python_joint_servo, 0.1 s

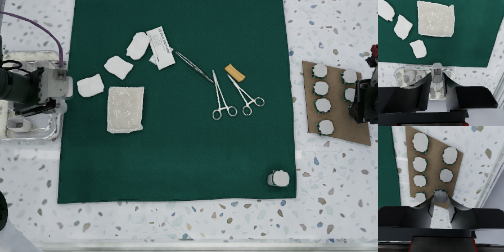R joints -17 107 71 -29 -13 -24, 395 -401 57, 48 8 -87, 15 -99 -1, 34. L joints 12 120 105 -80 29 100, 395 339 116, 5 -48 -87, -100 -8 -2, 28. Camera 160 8 843, 24 2 -97, 0 -100 -2
right.servo_j([-0.301, 1.860, 1.239, -0.503, -0.220, -0.410])
right.gripper.move(0.034)
left.servo_j([0.211, 2.092, 1.839, -1.401, 0.506, 1.739])
left.gripper.move(0.028)

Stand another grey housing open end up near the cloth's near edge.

right.gripper.move(0.023)
left.servo_j([-0.001, 1.944, 1.686, -1.247, 0.511, 1.504])
left.gripper.move(0.015)
